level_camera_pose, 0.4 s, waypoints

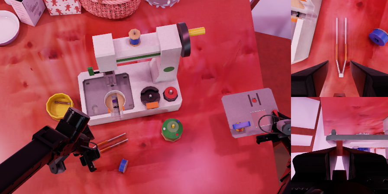R 365 937 311, -16 51 85, -98 0 -19, 8. L -154 1052 254, 34 93 17, 42 1 -91, 42. Camera 1106, 0 93 36, 100 0 0
R591734328484551585402500481008 L461763314534593517542501409042

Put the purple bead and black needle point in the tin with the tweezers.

R591734328484551585402500481000 L465773314534593515542499409042
